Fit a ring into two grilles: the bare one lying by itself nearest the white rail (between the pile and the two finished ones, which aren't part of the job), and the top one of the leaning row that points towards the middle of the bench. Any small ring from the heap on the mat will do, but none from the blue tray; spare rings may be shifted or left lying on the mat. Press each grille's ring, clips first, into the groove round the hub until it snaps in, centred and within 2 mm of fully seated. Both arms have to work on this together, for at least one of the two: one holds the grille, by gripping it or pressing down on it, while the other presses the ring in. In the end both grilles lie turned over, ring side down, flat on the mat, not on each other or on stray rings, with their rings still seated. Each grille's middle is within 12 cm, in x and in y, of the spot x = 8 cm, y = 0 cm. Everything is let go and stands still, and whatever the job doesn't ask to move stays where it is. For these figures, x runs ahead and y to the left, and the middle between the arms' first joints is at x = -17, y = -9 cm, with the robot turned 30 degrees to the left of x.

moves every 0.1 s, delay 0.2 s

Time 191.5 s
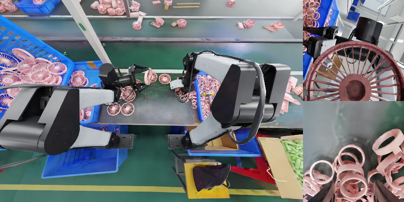C570 R555632315505599489484511598040 L499595319597503524493408539088

R500500500500500500460
R500500500500500500476
R500500500500500500476
R500500500500500500476
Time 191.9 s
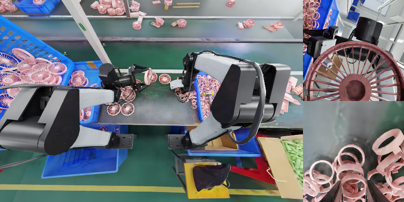C570 R555632315505599489484511598025 L499595319597503524493408539088

R500487500
R499474501
R489463500501500505490
R480456500504501511490
R469456495506502519490
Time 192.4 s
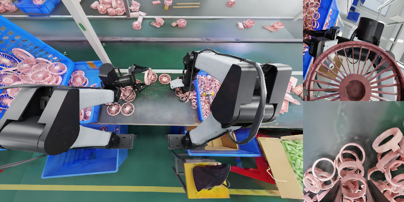C570 R555629316505599489484512598025 L499595319597503524493408539088

R461456493508504525490
R456456494509504528490
R453458495509504530490
R452460495509504531490
